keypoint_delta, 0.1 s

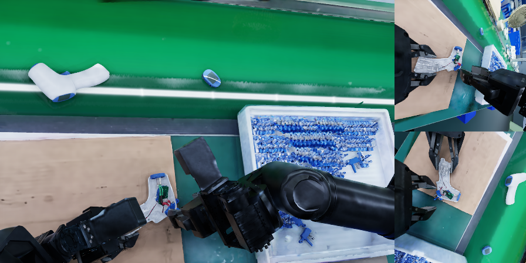R 246 791 141, -12 97 20, 83 -2 56, 50. L 138 833 111, 65 70 30, 43 -1 -90, 42. Camera 856, 30 89 34, 95 -32 0

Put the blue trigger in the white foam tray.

R496503498497500494505501497 L500500500482500537519499462
